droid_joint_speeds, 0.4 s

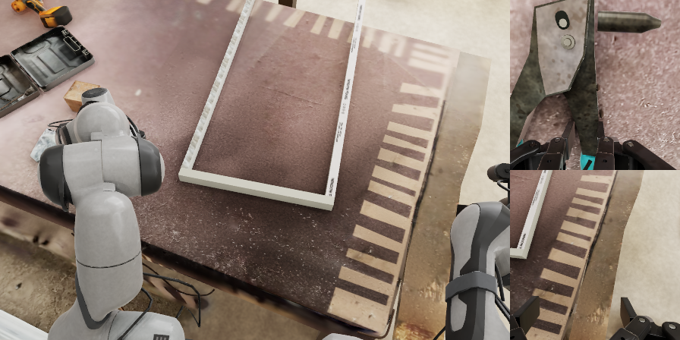R joints -13 -51 -22 -152 -4 128 -31, 345 -459 403, 48 -1 -88, 0 -100 1, 88. L joints 5 39 20 -105 -12 128 50, 524 492 16, -24 -5 -97, -33 -94 13, 28. Camera -115 -31 1220, 53 7 -85, 14 -99 0

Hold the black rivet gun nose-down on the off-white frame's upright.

[0.00, 0.00, 0.00, 0.00, 0.00, 0.00, 0.00, 0.01, -0.01, -0.08, 0.03, 0.31, -0.20, -0.71, -0.52, 1.00]
